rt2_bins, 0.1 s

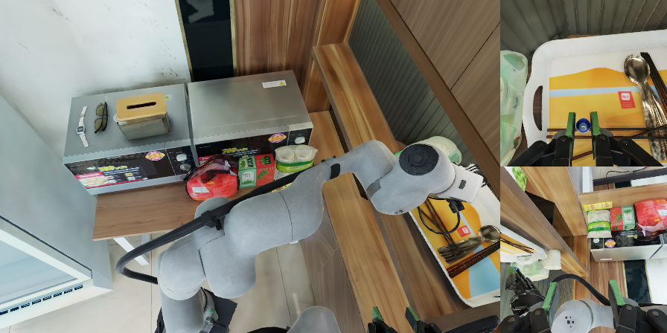R 102 -271 618, 70 25 -67, -37 93 -4, 57. L 491 -393 531, 39 -53 -76, -81 -58 -1, 17. Camera -88 -41 1331, 48 20 -85, 39 -92 0

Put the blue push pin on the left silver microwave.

0 128 128 128 128 128 128 87 133 143 134 128 128 132 254
